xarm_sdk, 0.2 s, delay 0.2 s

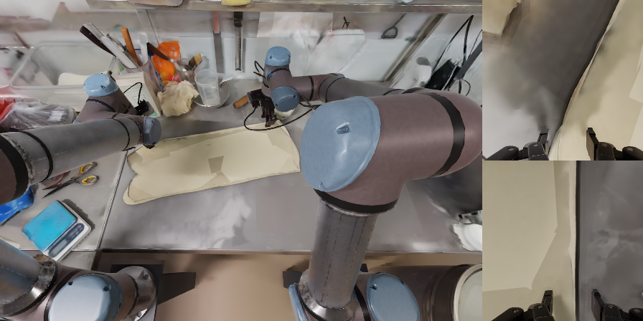R 641 -116 30, 0 0 -100, 98 22 0, 46. L 526 374 29, 3 -4 -100, -80 -60 0, 45. Camera 70 3 753, 46 -1 -89, 0 -100 1
right.set_servo_cartesian([640.9, -116.0, 30.3, 179.9, 0.2, 102.8])
right.set_gripper_position(447)
left.set_servo_cartesian([526.4, 373.6, 29.0, 179.8, -2.8, -53.0])
left.set_gripper_position(435)

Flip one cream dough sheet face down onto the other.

right.set_servo_cartesian([640.9, -117.9, 31.3, 179.9, 0.3, 102.7])
right.set_gripper_position(441)
left.set_servo_cartesian([525.6, 374.6, 29.0, 179.8, -2.8, -53.0])
left.set_gripper_position(439)
